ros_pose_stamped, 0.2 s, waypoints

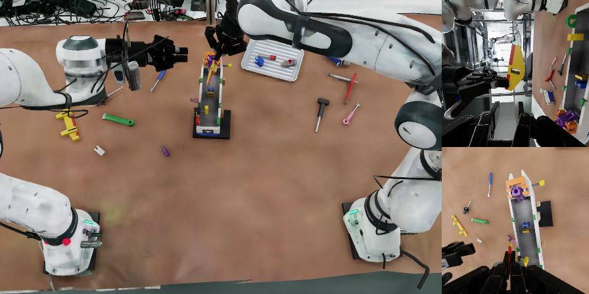R 416 -1 418, -2 36 -93, -24 -91 -35, 4. L 429 100 413, 6 -99 -13, 0 13 -99, 31. Camera -271 20 1221, 43 -2 -90, -4 -100 0
right_pose: {position: {x: 0.4157, y: -0.0013, z: 0.4184}, orientation: {x: -0.976, y: 0.115, z: 0.030, w: 0.181}}
right_gripper: {position: 0.0045}
left_pose: {position: {x: 0.4293, y: 0.0999, z: 0.4131}, orientation: {x: -0.018, y: 0.752, z: -0.658, w: 0.021}}
left_gripper: {position: 0.0315}

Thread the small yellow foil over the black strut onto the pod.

right_pose: {position: {x: 0.4153, y: -0.0016, z: 0.4188}, orientation: {x: -0.976, y: 0.114, z: 0.028, w: 0.183}}
right_gripper: {position: 0.0000}
left_pose: {position: {x: 0.4942, y: 0.1041, z: 0.4111}, orientation: {x: -0.140, y: 0.667, z: -0.731, w: -0.026}}
left_gripper: {position: 0.0321}
